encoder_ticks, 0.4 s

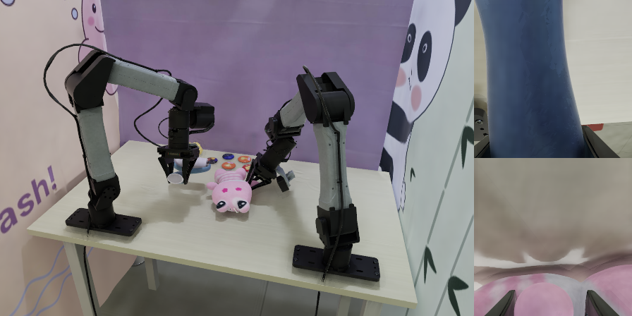R joints 30 113 68 -38 -36 110, 266 -43 36, -21 56 -80, -97 -24 8, 41. L joints -43 89 63 -78 15 -41, 124 136 113, -34 -5 -94, 1 -100 4, 44. Camera -698 -236 666, 85 21 -48, 24 -97 1
2385,3330,2820,1614,1636,3296,41,1564,3058,2768,1166,2220,1580,44

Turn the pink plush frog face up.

2357,3294,2853,1543,1628,3259,42,1687,3041,2687,1224,2126,1766,37
